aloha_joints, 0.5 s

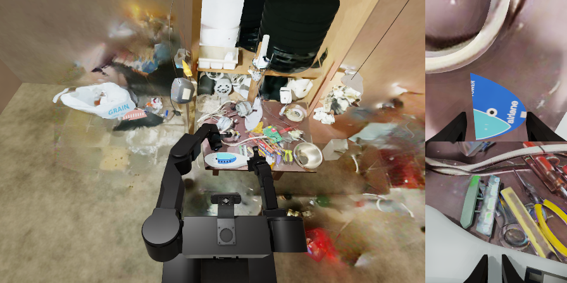R joints -8 9 5 -101 -12 5 61, 471 -186 56, 71 17 -68, 23 -97 0, 11. L joints 69 3 -91 21 62 -45 -59, 575 21 13, 1 -7 -100, -96 -29 1, 50. Camera -123 48 1233, 52 -1 -86, 0 -100 1
[1.201, 0.047, -1.590, 0.364, 1.088, -0.780, -1.022, 0.50, -0.142, 0.164, 0.092, -1.758, -0.214, 0.095, 1.061, 0.11]

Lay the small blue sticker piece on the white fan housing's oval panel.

[1.203, 0.045, -1.588, 0.366, 1.091, -0.783, -1.025, 0.39, -0.134, 0.161, 0.091, -1.740, -0.216, 0.091, 1.071, 0.11]
